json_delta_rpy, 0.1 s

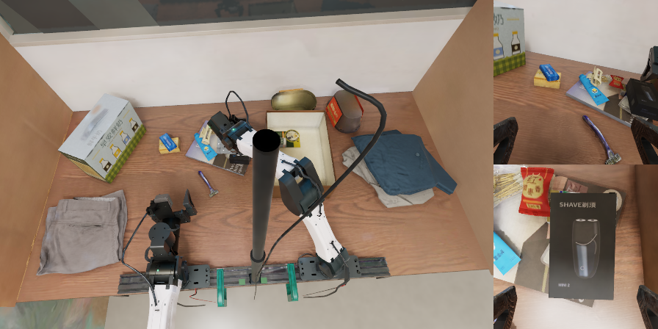R 438 32 132, 45 -5 -89, -14 -99 -1, 93. L 239 250 173, 99 1 -16, 4 -98 19, 94. Camera -104 18 1007, 47 -2 -88, -6 -100 -2

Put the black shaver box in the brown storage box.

{"right": {"position": {"x": 0.4, "y": -0.2, "z": -2.9}, "grip": 1.00}}
